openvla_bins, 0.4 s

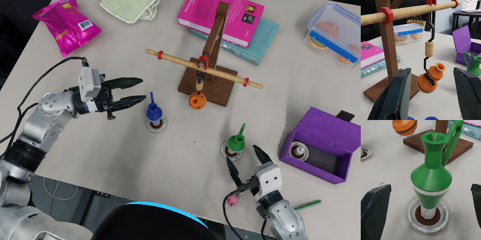R 149 84 625, -41 -76 50, 91 -37 17, 65. L -87 -65 555, 97 -23 8, 25 90 -35, 34. Camera 693, 0 -37 -93

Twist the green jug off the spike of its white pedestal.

122 118 135 129 128 128 203 128 128 128 128 128 128 104
